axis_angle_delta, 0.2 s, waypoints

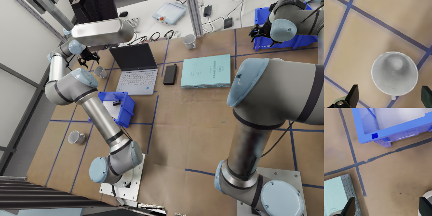R 712 -367 168, 19 21 -96, -29 -92 -26, 88. L 727 767 141, -11 20 -97, 48 -85 -23, 87. Camera 4 -215 927, 39 37 -84, 15 -93 -34

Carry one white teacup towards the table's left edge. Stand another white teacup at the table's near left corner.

right position: -7.3 -10.1 -1.8; rotation: -0.02 0.78 -0.63 6.7
left position: 0.0 0.0 0.0; rotation: 0.77 -0.10 0.64 0.1
